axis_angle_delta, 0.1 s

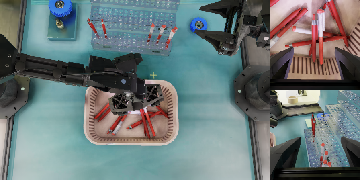R 145 -182 267, 26 96 -12, 96 -26 1, 63. L -63 -22 98, -9 -15 -98, 27 -96 13, 62. Camera -161 6 793, 21 -2 -98, 0 -100 2

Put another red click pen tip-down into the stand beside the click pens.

right position: 0.0 0.1 0.2; rotation: 0.33 -0.86 -0.40 0.2; gripper: 6.4
left position: 0.0 0.0 0.0; gripper: 6.4
